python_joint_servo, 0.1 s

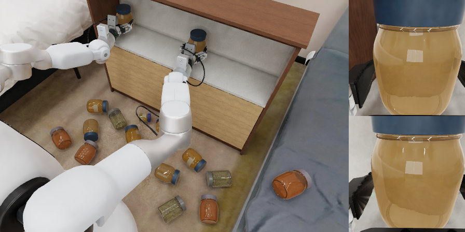R joints 10 84 -73 34 91 23 21, 905 -36 483, 99 16 -1, 16 -99 1, 87. L joints -5 -61 55 -37 -82 -21 -22, 896 398 483, 97 22 -1, 22 -97 -1, 86. Camera 6 -415 1171, 53 29 -80, 51 -86 3
right.servo_j([0.180, 1.465, -1.266, 0.589, 1.586, 0.407, 0.368])
right.gripper.move(0.087)
left.servo_j([-0.089, -1.067, 0.966, -0.644, -1.433, -0.364, -0.383])
left.gripper.move(0.086)

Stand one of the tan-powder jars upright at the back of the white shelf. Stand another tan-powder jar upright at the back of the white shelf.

right.servo_j([0.174, 1.470, -1.261, 0.578, 1.586, 0.423, 0.361])
right.gripper.move(0.101)
left.servo_j([-0.090, -1.068, 0.966, -0.643, -1.433, -0.366, -0.382])
left.gripper.move(0.101)
